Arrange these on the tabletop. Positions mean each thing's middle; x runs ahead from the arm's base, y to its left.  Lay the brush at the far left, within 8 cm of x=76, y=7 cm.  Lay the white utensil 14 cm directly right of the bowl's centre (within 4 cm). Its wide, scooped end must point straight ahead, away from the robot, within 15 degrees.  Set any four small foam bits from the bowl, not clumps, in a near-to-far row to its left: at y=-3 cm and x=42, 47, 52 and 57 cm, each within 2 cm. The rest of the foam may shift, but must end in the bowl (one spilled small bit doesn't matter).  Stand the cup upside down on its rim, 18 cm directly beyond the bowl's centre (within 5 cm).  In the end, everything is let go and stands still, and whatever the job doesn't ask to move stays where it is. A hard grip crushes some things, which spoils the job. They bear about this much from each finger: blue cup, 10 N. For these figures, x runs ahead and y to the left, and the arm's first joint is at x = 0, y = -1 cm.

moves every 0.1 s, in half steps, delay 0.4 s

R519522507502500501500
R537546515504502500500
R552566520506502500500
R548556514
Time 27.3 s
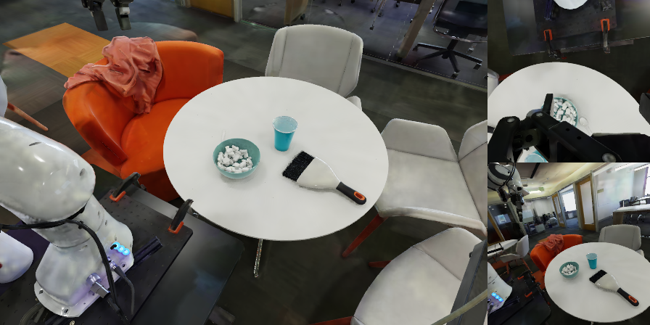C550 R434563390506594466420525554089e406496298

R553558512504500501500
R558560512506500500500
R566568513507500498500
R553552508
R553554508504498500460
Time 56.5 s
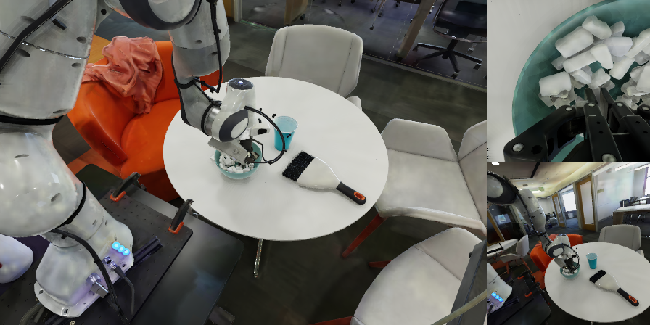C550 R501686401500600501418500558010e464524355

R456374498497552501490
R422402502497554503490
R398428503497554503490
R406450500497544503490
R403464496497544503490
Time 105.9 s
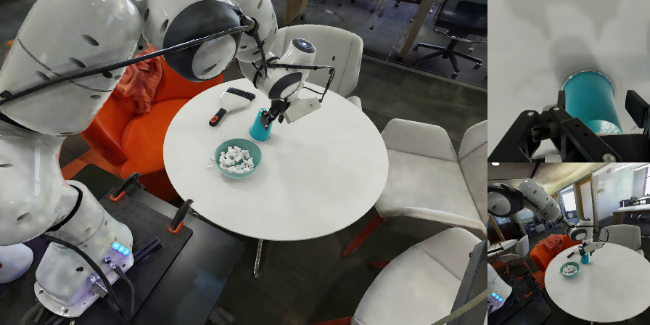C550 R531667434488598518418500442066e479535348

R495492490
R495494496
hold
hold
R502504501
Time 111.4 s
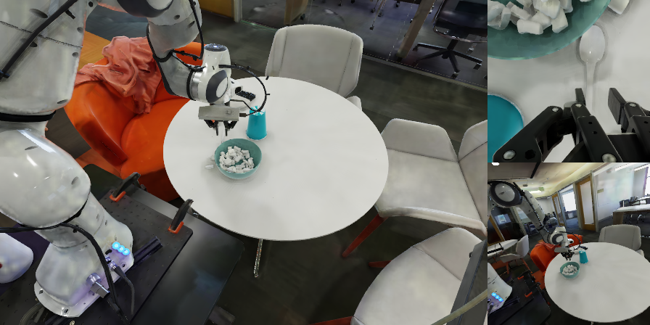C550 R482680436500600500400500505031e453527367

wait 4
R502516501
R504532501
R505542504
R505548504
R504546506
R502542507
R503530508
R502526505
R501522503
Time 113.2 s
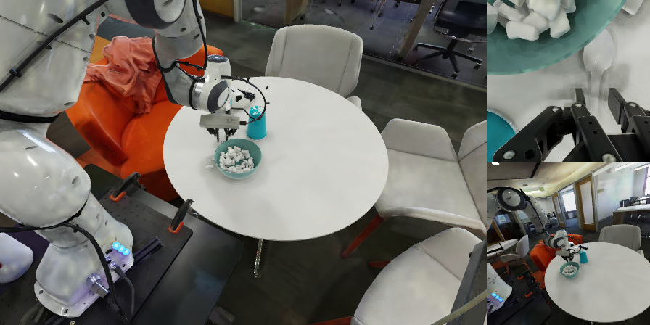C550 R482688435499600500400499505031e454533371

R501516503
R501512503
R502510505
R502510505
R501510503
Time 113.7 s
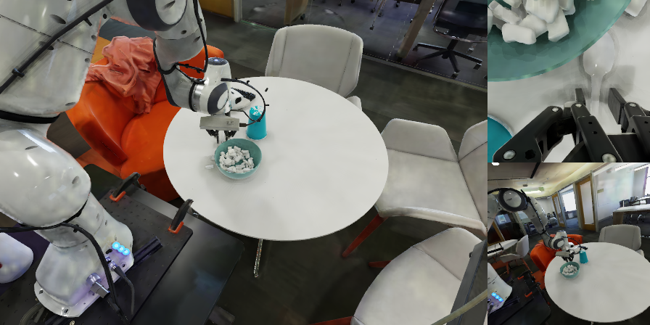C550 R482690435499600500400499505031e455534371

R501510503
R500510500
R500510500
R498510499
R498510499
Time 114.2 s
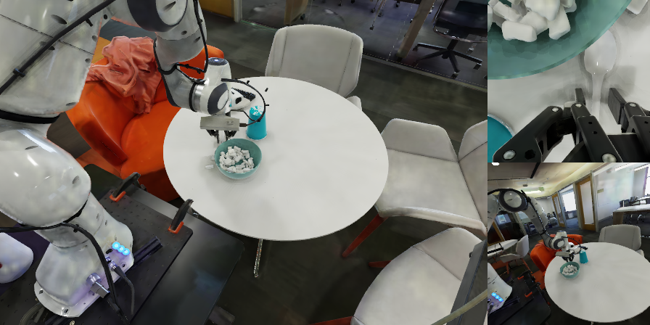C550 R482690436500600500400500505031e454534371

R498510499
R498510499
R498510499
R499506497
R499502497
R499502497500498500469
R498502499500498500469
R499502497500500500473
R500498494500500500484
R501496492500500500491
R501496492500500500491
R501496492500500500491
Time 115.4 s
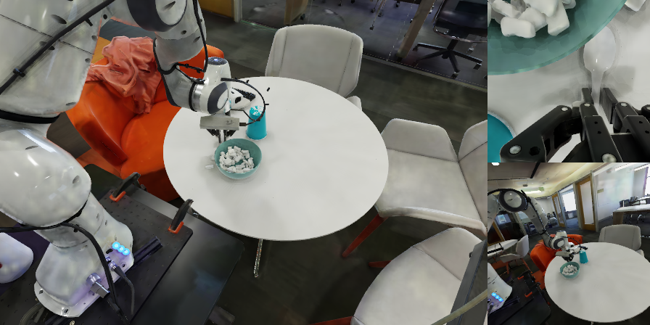C550 R481690436500600500400500505010e454534371

R501496492
R501496492
R499496491
R499496491
R498496493
R498496493
R498496493
R498496493
R494480500
R488464508
R489430513500508500491
R489398517500516500491
R489360517497526501491
R486334509497532503491
R486320499496536505491
R485318490496540505491
R498352473496546505491
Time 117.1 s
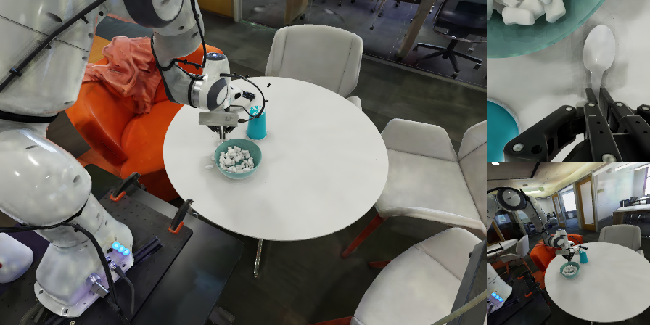C550 R482683440501600502401501510010e452530369

R508388462496550505491
R521432446498552506491
R527460436497554507491
R530476428497554507491
R531478426499554508491
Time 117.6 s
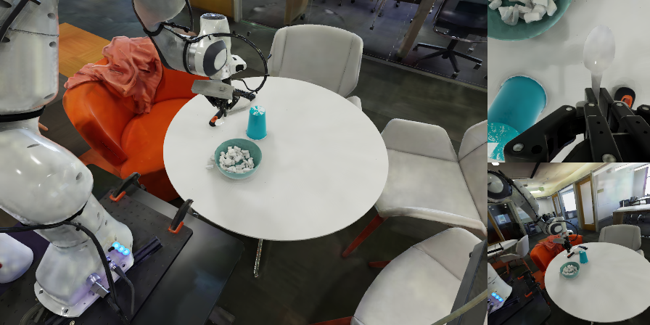C550 R486657442503600501407502536010e446517361

R529476425502554507491
R528474427502554507491
R530472428504556506491
R531472433504556506491
R532474433505556504491
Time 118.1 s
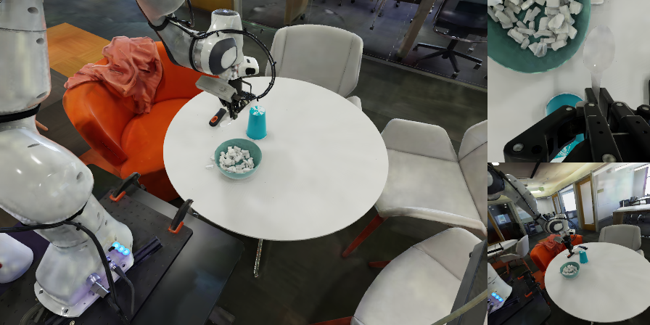C550 R496655430503600499424503565010e445513356

R532476435505554504491
R531476437505554504491
R530476439507554505491
R531476441507556505491
R531476441507556505491
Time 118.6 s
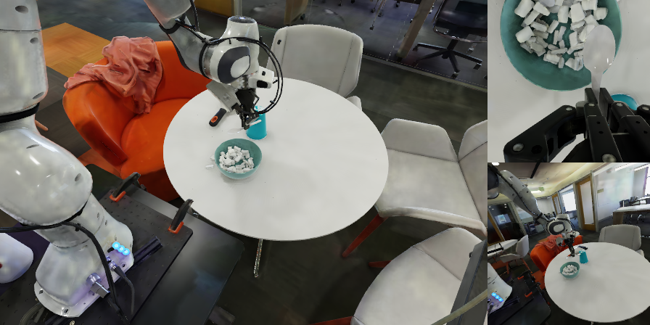C550 R507654417503600498451503587010e447511353

R533478444507554505491
R532478446507554505491
R532480446507554505491
R532480446507556505491
R533482448507556505491
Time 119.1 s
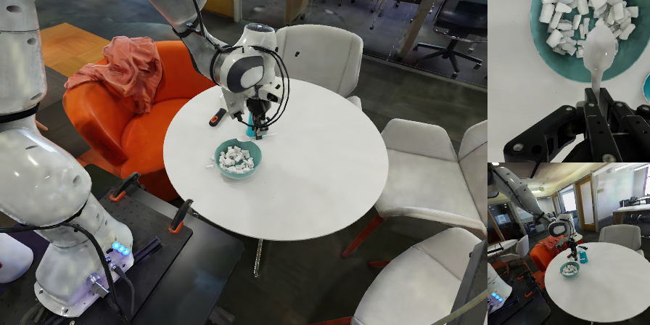C550 R518654404503600497484503599010e449511350

R533482448507556505491
R534484451507554505491
R534486451506554507491
R520488471506586507491
R505490491506616507491
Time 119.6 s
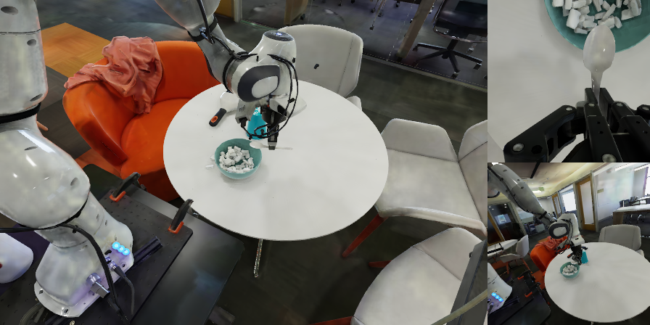C550 R528653392503600498519502598010e451511348

R492492510506640507491
R483494521506648507491
R482496525506654507491
R483496521506656507491
R488526519503620508491
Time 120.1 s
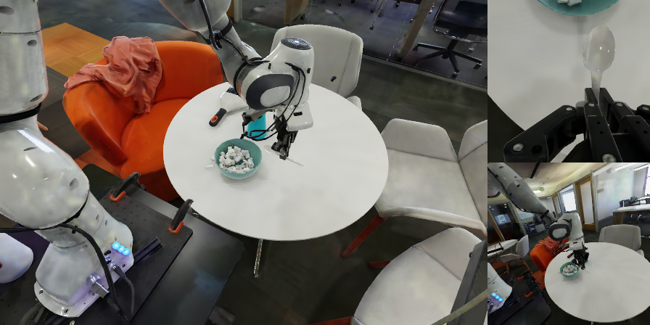C550 R535652383503600498570499571010e452511347

R492556520503584508491
R495568519503552508491
R497584518503540508491
R498592523504536506491
R499584525505530504491
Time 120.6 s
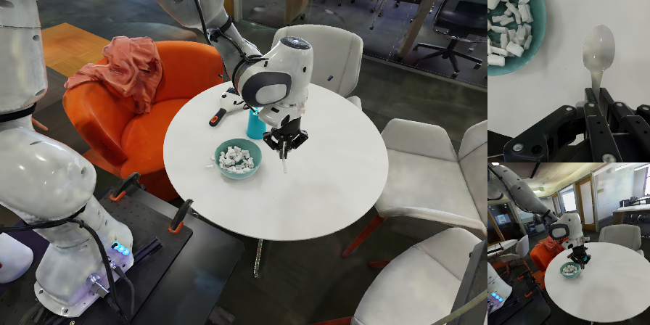C550 R535654384503600499600497493010e449513354

R499586525507528505491
R499580525507526503491
R501574526509524504491
R501556526509520504491
R499546525509518505491
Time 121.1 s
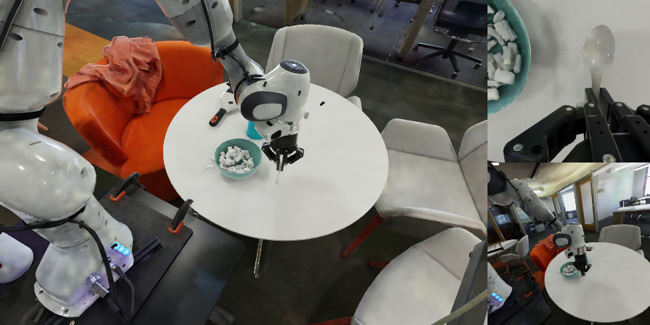C550 R534670383502600496596497472010e453522362

R498538527509518505491
R497532529509516504491
R497528529509514504491
R495522528509512504491
R492520527509510504491
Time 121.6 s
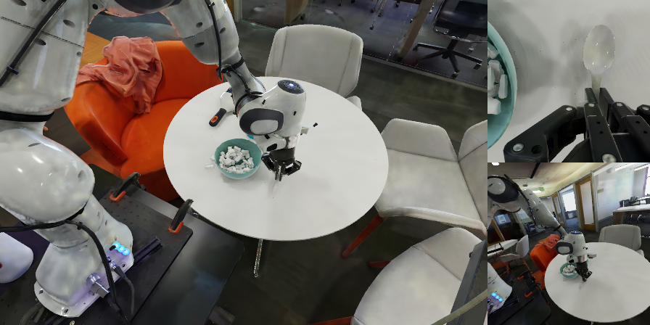C550 R535681382502600496592497461010e457530367

R491518524509508504491
R489518523509506505491
R489520523510504506491
R491514524510504506491
R492510525511504504491
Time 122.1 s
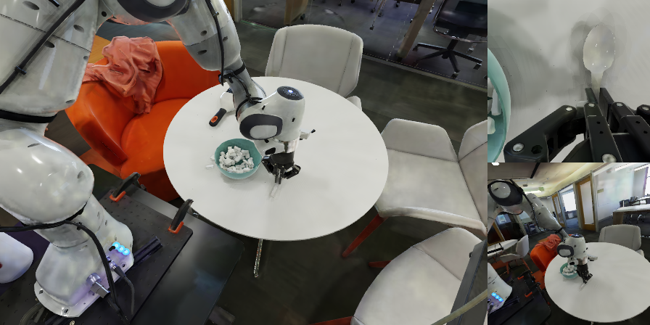C550 R535685382502600495590496457010e459534368

R494504526509502504491
R494500526509502504491
R492500527509502504491
R492500525509502504491
R492500520509500505491
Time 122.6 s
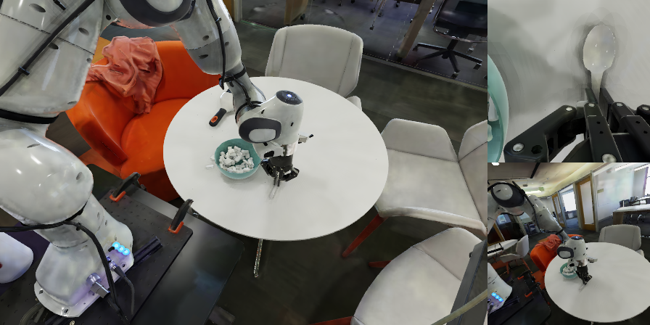C550 R534688382502600495590496456010e460535369

R495498513507500505491
R498496506
R497496501
R496496500
R493496502
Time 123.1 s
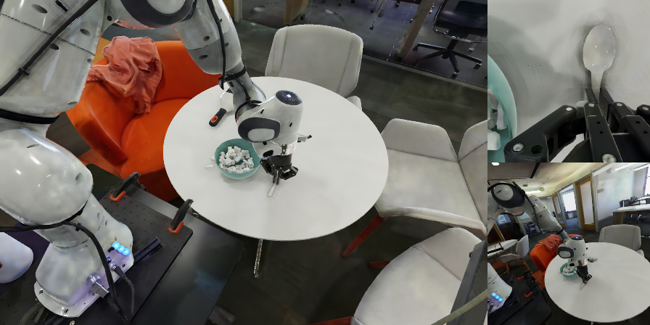C550 R534688385501600499589499455010e460536368

R493496502
R493496502
R496496500
R497496501
R498496499
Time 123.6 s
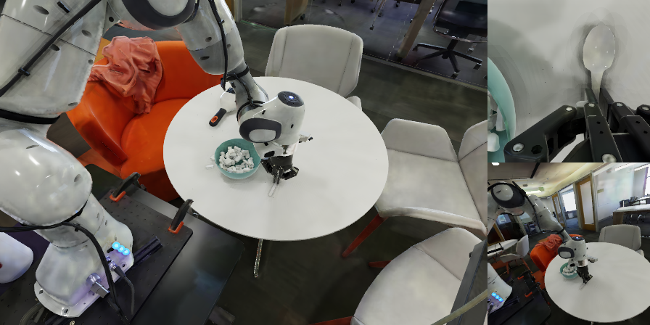C550 R534688385500600500589500455010e461536368

R498496499
hold
R497498497
R497500497
R498500495
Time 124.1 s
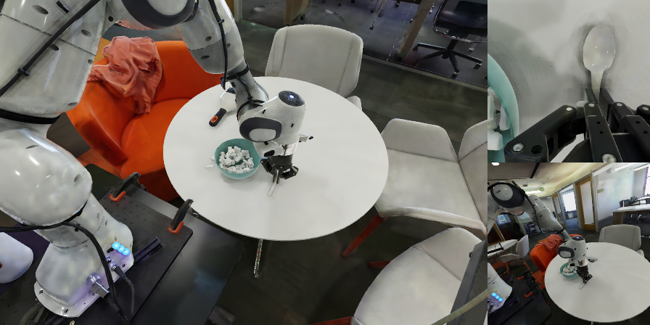C550 R534688386499600500589501455010e461535368

R498500495
R497500497
hold
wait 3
R502500501499498497516
R502500501499498497516
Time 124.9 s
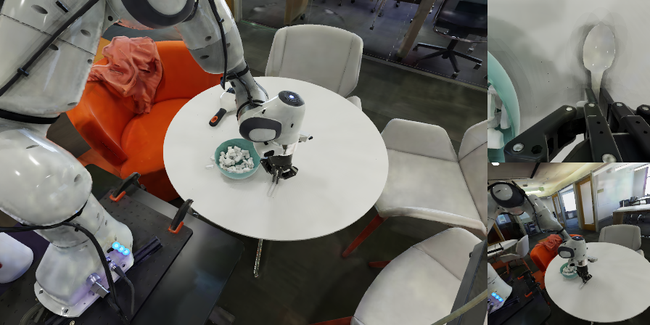C550 R533688385499600500589501455010e461535368

R503500499499498497515
R503500499499500497505
R503500497
R503500497
R503500497
hold
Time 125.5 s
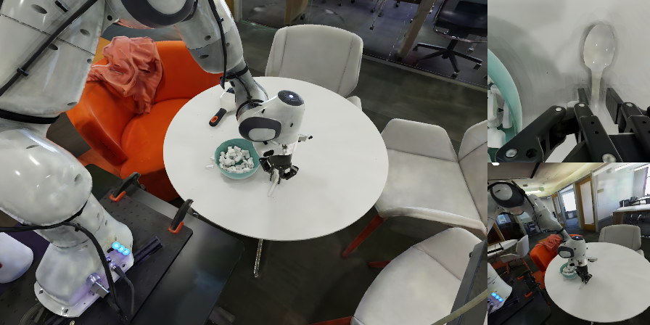C550 R533688386499600500589501455025e460535368

hold
hold
hold
hold
hold
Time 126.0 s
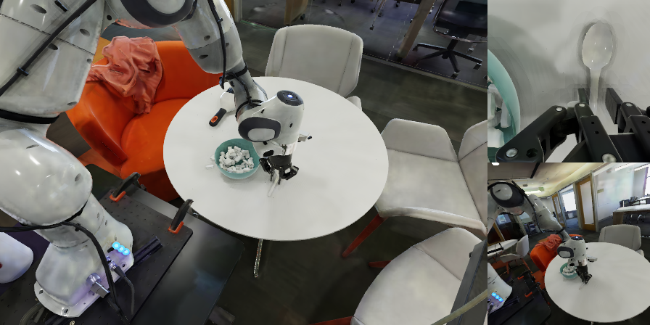C550 R533688385500600500589500455025e460534368

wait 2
R495476496
R489450489
R488424491499488502500
R487406495501478503500
R484400498500462504500
R483400495500454506500
R476414501499448508506
R472426506499446508506
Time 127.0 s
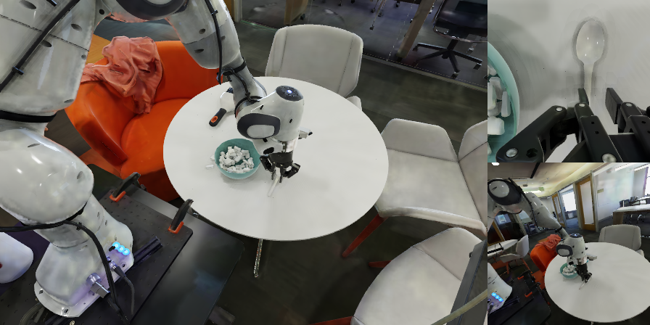C550 R534680384503600499591497458025e457530366

R460446519498444506505
R451460526498444506500
R435478535496444505500
R424492541496444505500
R422498540497446503500
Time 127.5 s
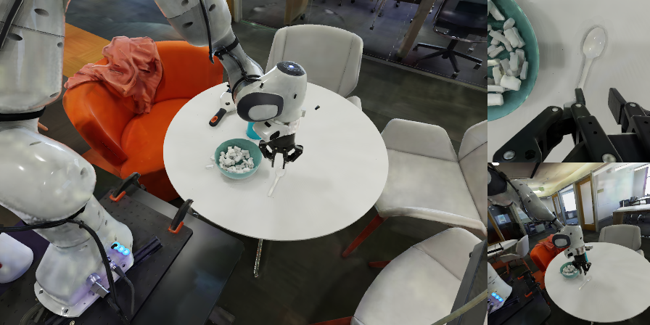C550 R532665387502600501599498486031e451520360

R432502536497452503500
R446500528497460501500
R468498515500472500500
R476496512500476500500
R479496509500478500500
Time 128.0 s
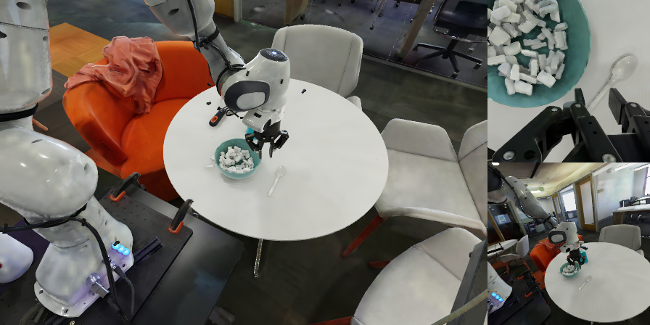C550 R519664395500600500598500518032e447516359

R481496510498478499500
R481496510499480497500
R483496511499482497500
R483498511500482500500
R484498509500482500500
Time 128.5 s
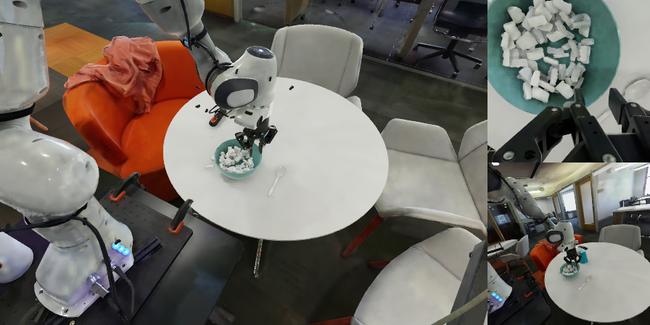C550 R513664398499600500595501531032e444515359

R486496508500484500500
R492496505498488499500
R497494503498490499500
R499494502498492499500
R502496501498494499500
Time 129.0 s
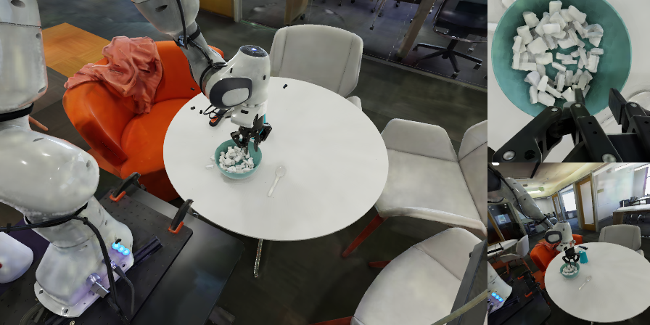C550 R509665401500600500592500539032e443514359

R503496499
R503496499
R503496499
hold
hold
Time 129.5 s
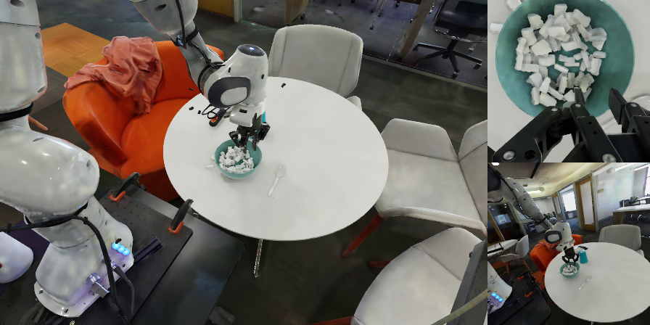C550 R509664401500600500591500541032e443514359

hold
hold
hold
hold
hold
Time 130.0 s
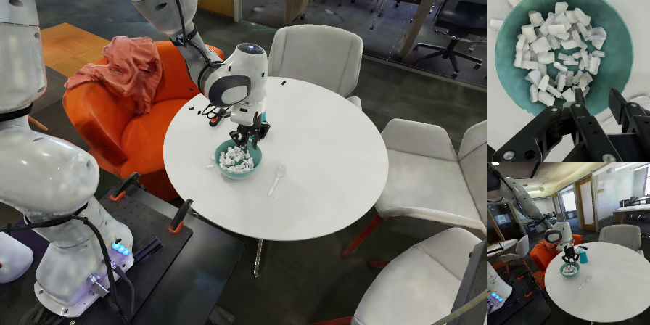C550 R509664401500600499590500543032e443514358

hold
hold
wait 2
R495518507507504488500
R493536512512506475500
R486552514516508465494
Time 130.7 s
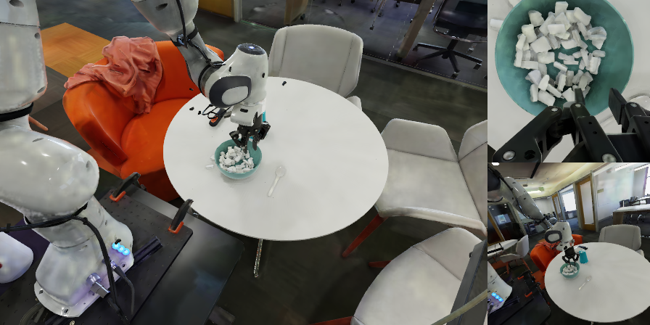C550 R509664401500600499590500543032e443514358

R481562510515510461494
R491554501510508469500
R501554498506508472500
R511548498507508477500
R514546501506508479500
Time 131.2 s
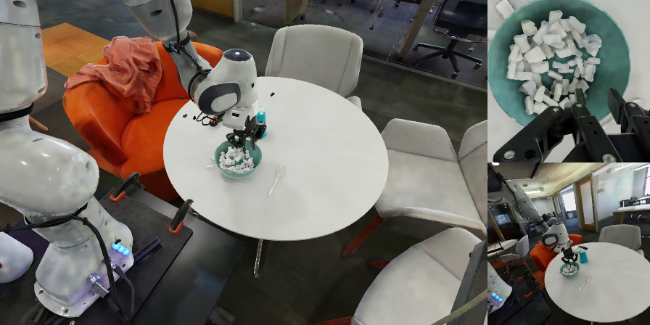C550 R507668404513599507591485540026e443515360

R514538497504506484500
R516536493501504487500
R517532494499504491500
R517532494500504494500
R519534496500504494500
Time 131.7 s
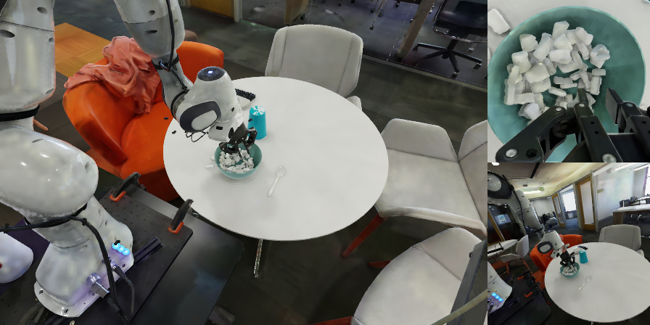C550 R505674405525596511589473536026e444520365

R520534497500502494500
R522534498498502493500
R520530499498502493500
R519526501498500493500
R517522500500500494500
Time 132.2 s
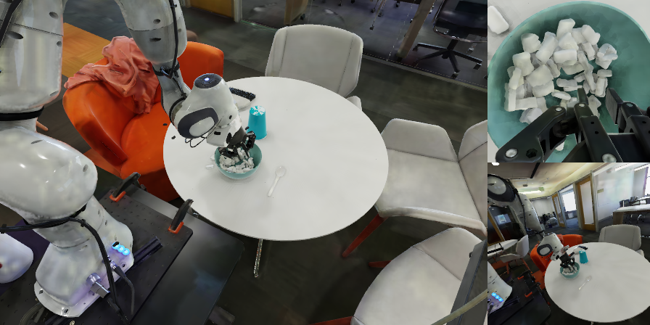C550 R504678404526596511589471535026e446523367

R517518500500502494500
R518516498498502495500
R519516496498500495500
R516516498
R513512499
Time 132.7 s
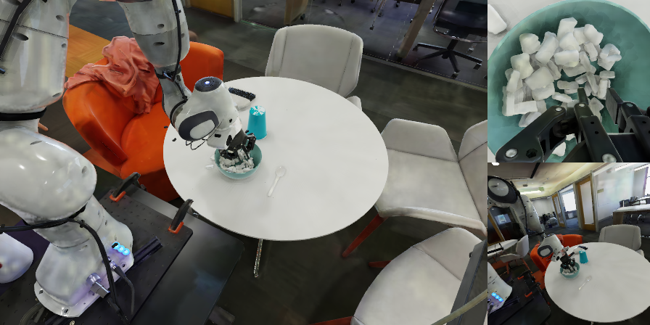C550 R505679404526596512589471535026e447525368

R507508498
R504502500
hold
R497494501
R498494499
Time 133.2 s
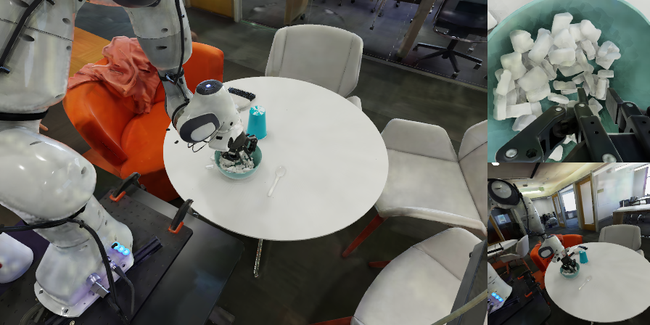C550 R507682404528595511589470534026e448527369

R496494499
R499494497
R499494497
R499494497
R497496497
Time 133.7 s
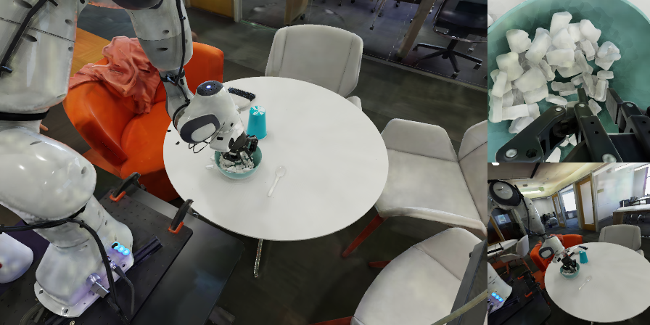C550 R507682404529595511588469535026e448527370

R496496499
R496496499
R501502503499506504500
R505508504498510506500
R506516507497510507500
R506522511499510508500
R505522508500508506500
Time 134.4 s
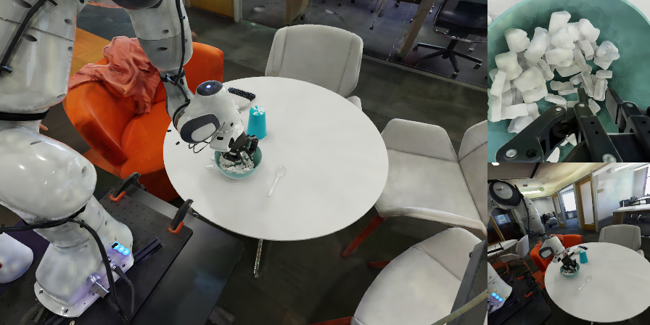C550 R508682404529595511589469535026e448527370

R507528505500506504500
R507534503
R504538500
R503538499
R501534503
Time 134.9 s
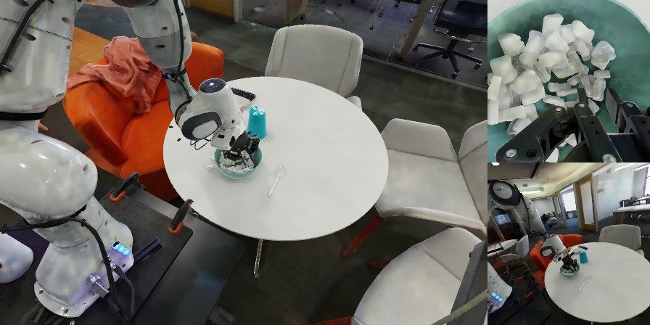C550 R508682404528596509590471532026e447528371

R502528505
R505524508
R505520508
R505520508
R506518507
